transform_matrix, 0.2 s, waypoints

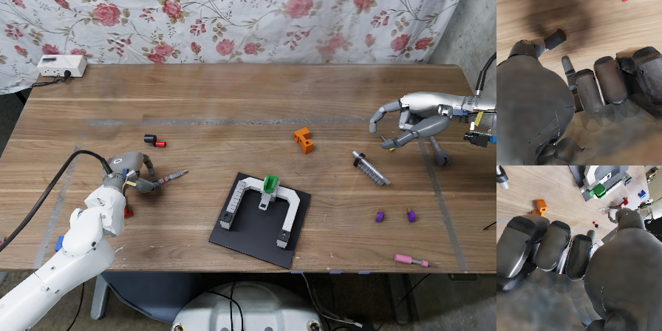R 493 -285 263, -32 66 -68, -95 -21 23, 39, tips -54 -129 240, -52 -178 240, -18 -133 139, 0 -134 138, 15 -145 126. L 539 251 27, 16 -21 -97, 86 51 3, 30, tips -62 144 219, -63 185 220, -27 150 121, -12 153 121, 8 162 108. Camera 32 1 866, 55 -1 -84, -1 -100 0
right matrix: -0.010 -0.949 -0.315 0.493 -0.719 -0.212 0.662 -0.285 -0.695 0.233 -0.680 0.263; gripper: 0.039; thumb: -0.054 -0.129 0.240; index: -0.052 -0.178 0.240; middle: -0.018 -0.133 0.139; ring: 0.000 -0.134 0.138; little: 0.015 -0.145 0.126
left matrix: -0.486 0.860 0.158 0.539 0.836 0.510 -0.205 0.251 -0.257 0.032 -0.966 0.027; gripper: 0.030; thumb: -0.062 0.144 0.219; index: -0.063 0.185 0.220; middle: -0.027 0.150 0.121; ring: -0.012 0.153 0.121; little: 0.008 0.162 0.108

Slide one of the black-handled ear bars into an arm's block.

right matrix: -0.010 -0.949 -0.315 0.493 -0.719 -0.212 0.662 -0.284 -0.695 0.233 -0.680 0.263; gripper: 0.042; thumb: -0.053 -0.130 0.240; index: -0.052 -0.177 0.240
left matrix: -0.480 0.863 0.156 0.539 0.838 0.504 -0.208 0.248 -0.258 0.031 -0.966 0.014; gripper: 0.032
